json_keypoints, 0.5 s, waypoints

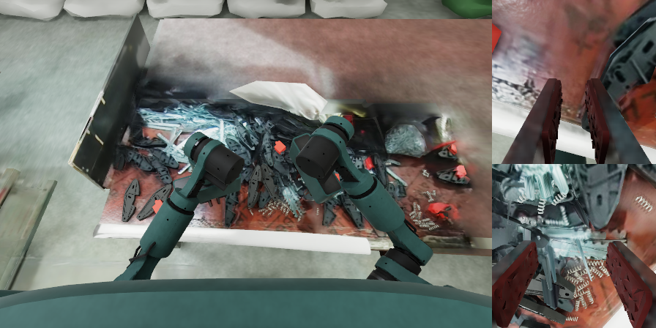R 445 -165 91, 11 -2 -99, -92 -39 -9, 42. L 407 86 56, 0 0 -100, 32 -95 0, 14. Base. Head 0 60. Camera 166 -2 684, 50 0 -87, -1 -100 0
{"right": {"points": [431.7, -162.7, 210.3, 473.1, -152.8, 93.9, 416.6, -176.9, 88.1]}, "left": {"points": [406.9, 85.0, 175.8, 412.9, 69.6, 55.8, 402.0, 101.6, 55.9]}, "base": [0.0, 0.0, 0.000], "head": [0.000, 1.045]}

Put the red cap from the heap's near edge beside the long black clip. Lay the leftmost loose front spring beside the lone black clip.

{"right": {"points": [442.4, -199.2, 211.5, 488.0, -198.9, 96.4, 428.4, -207.9, 88.8]}, "left": {"points": [401.4, 42.8, 175.7, 409.4, 28.8, 55.7, 396.7, 59.1, 55.8]}, "base": [0.0, 0.0, 0.004]}
